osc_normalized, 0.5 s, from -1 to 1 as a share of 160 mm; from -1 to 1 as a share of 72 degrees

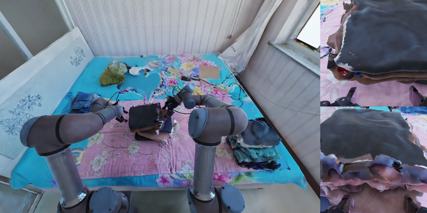R 624 -3 131, -7 61 -79, 99 11 0, 88. L 601 310 110, 7 -62 -78, -99 -12 1, 88. Camera -113 25 985, 69 0 -72, -2 -100 -2

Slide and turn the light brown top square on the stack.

[-0.008, 0.039, 0.013, 0.000, 0.000, 0.000, -1.00, 0.001, -0.042, 0.012, 0.000, 0.000, 0.000, -1.00]
